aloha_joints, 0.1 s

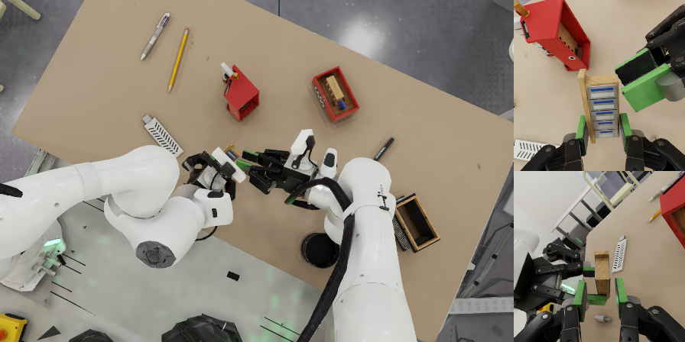R joints 6 5 11 -141 95 106 -101, 406 -41 129, -7 98 -17, 75 -6 -65, 31. L joints -7 -5 -48 -139 59 146 -82, 379 7 100, 64 0 -77, -26 -94 -23, 35. Camera 275 -137 1181, 11 6 -99, 43 -90 0
[-0.119, -0.092, -0.830, -2.430, 1.025, 2.548, -1.435, 0.43, 0.099, 0.093, 0.196, -2.463, 1.665, 1.853, -1.760, 0.38]

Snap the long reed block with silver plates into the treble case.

[-0.119, -0.092, -0.830, -2.430, 1.025, 2.548, -1.435, 0.00, 0.110, 0.111, 0.208, -2.451, 1.687, 1.868, -1.772, 0.39]
